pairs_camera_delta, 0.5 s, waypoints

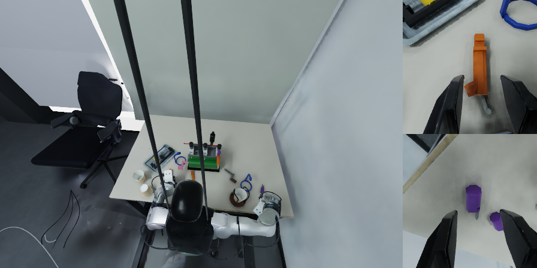R 382 414 927, 19 44 88, -70 -57 44, 40. L -207 291 1027, -14 -17 98, 99 -12 12, 37. Camera 1026, 2 -63 -77

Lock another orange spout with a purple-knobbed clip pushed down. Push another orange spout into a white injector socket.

R: position x=+0 y=+3 z=-1 rotation rx=-0.3 ry=+0.0 rz=+0.2 grip=+1 | L: rotation rx=+0.0 ry=+0.0 rz=-0.1 grip=+1
